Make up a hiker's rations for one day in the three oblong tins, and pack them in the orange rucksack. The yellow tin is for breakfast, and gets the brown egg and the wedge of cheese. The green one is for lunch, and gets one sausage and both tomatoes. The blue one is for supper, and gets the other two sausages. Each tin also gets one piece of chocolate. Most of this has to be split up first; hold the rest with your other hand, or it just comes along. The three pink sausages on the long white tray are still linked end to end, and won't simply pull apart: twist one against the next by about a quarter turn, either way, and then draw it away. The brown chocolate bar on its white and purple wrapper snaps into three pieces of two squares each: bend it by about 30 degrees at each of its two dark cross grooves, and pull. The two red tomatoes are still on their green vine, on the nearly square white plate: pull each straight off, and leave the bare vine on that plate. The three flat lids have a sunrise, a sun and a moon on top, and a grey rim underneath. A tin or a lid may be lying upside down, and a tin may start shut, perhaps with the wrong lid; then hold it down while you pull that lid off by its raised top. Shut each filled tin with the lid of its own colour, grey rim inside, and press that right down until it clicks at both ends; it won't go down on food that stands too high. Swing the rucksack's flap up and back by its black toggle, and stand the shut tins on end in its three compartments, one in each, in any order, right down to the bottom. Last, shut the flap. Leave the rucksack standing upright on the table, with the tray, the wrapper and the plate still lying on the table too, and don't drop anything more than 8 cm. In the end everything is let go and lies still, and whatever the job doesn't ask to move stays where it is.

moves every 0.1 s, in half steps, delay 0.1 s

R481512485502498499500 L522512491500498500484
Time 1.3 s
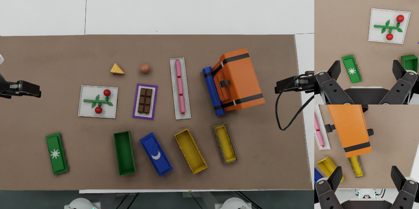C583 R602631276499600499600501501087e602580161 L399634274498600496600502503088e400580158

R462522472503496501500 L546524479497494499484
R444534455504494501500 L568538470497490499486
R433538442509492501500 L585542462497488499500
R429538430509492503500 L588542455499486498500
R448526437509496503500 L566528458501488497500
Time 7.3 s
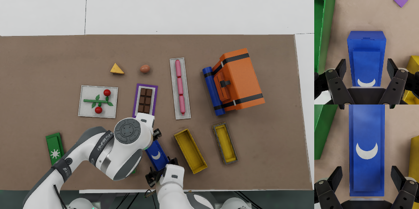C583 R504703209483594529587500550087e591578133 L491700231510598482586500551072e415582161

R496500506
R497500503
hold
hold
hold
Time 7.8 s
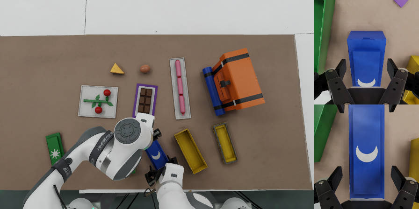C583 R503703210483594530587500550087e590578134 L491700231510598482586500551072e415582161

hold
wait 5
R499508503500498500500 L501510497
R497516505 L502520493
R496526508 L502526493
R494532508 L504528492
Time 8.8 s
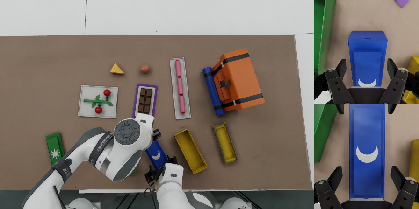C583 R503703211483594530586500550087e590578135 L491700231510598482586500551072e415582160

R494534508 L507526496
R494530506 L508524498
R492526507 L510518499
R492522507 L509514501
R492520507 L511512503
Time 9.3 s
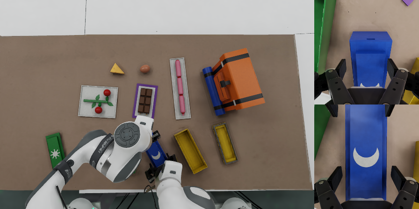C583 R503709212483594530586500550087e588578140 L490703229510598483586500551072e415582160

R492518507 L509510503
R493512504 L509510503
R495508504 L509510503
R496504501 L509510503
L509510503
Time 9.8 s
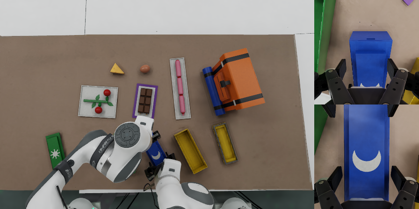C583 R502711213482594530586500550087e587578145 L491704229510598482586500550072e415582161

L508506504
L506502506
L506498506
L504496505
L501496502
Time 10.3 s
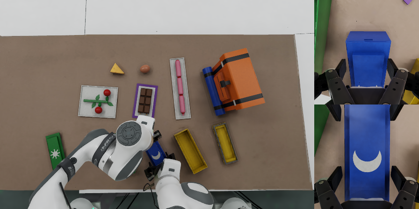C583 R502711213482594530586500550087e587578145 L492705230511598482586500551072e415583162

hold
L497498499
L495500497
L495500497
L495500497
hold
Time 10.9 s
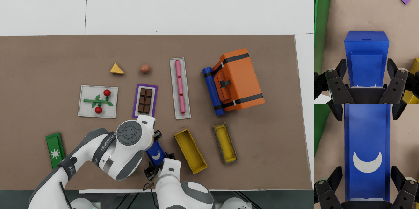C583 R502711213482594530586500550087e587578145 L492705230511598482586500551072e415583162

hold
hold
hold
R501500502500498500460 L498498501502502499460
R501500502500498500460 L498498501502502499460
R501500502500498500460 L498498501502502499460
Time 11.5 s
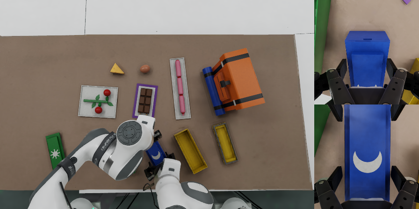C583 R502711213482594530586501550080e587578145 L492705230511598481586500551061e415583162

R500500500500498500460 L498498501502502499460
R502500499500498500460 L498498501502502499460
R502500499500498500460 L498498501502502499460
L498498501502502499460
hold
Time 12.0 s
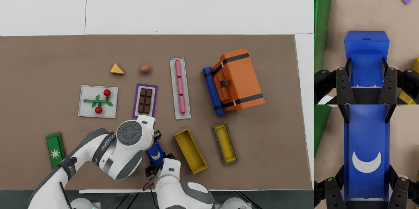C583 R502711213482594530586501551072e587578145 L492705230511598481586500551051e415583162

hold
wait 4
R505506496
R508512491497500499490
R514526485492502496490
R522542478490502495490
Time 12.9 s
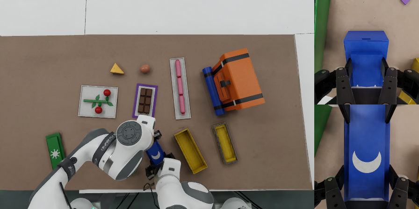C583 R502711213482594530586501551072e587578145 L492705230511598482586500550051e415583162

R529550472487502494490
R534560468485502492490
R533560466485502492490 L497496499501500502490
R533560466485502492490 L497492497503500503490
R533560466485502492490 L497486497508500506490
R533560466485502492490 L497480497511500507490
R533560466485502492490 L499476496513498508490
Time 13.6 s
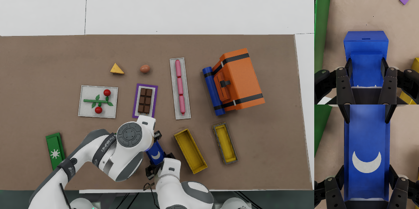C583 R502711213482594530586501551072e587578145 L492705230510598484587499549050e415582161

R533560466485502492490 L498472494514496510490
R533560466485502492490 L498474494513496508490
R533560466485502492490 L496482493511494509490
R533560466485502492490 L496492493507492508490
R533560466485502492490 L496500493504492507490
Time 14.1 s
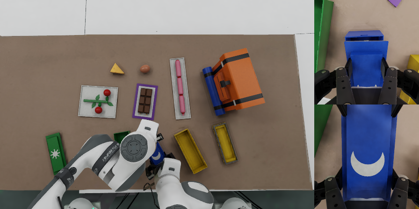C583 R502711213482594530586501551072e587578145 L493699230506600493588498547051e415581156

R533560466485502492490 L492504501501492504490
R533560466485502492490 L488504508499492503490
R533560466485502492490 L477502526499492503490
R533560466485502492490 L467498542499492503490
R530554469487502492490 L461494557497494503490
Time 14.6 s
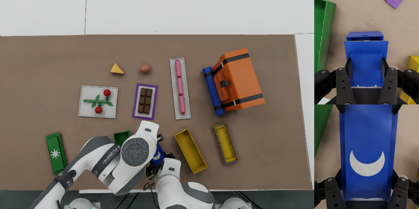C583 R502711213482594530586501551072e587578145 L492698231505600495588498548051e414580155

R529550472487502494490 L461492561497496503490
R527550472487502494490 L470494550497496503490
R522540478490502495490 L477498541494496502490
R519532481492502496490 L484502535494496502490
R514526485494502496490 L485504532494496502490
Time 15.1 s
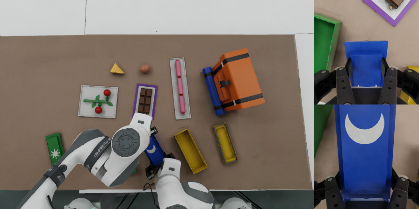C583 R502711213482594530586501551072e587578146 L486696238505600497587498549051e413580156

R513520487 L487506531494496502490
R510516491497500497490 L490508526494496502490
R508510493 L492510521492496502490
R504506494499502498490 L495512518492496502490
R503500497 L497512518492496502490
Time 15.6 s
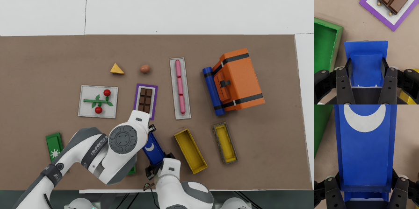C583 R502711213481594530585501552072e587578146 L485695240504600497587498549051e413580156

R504500499 L497512518492496502490
L497512518492496502490
R504500499 L499512517494498502490
R504500499 L500512515
R506500498 L505508509
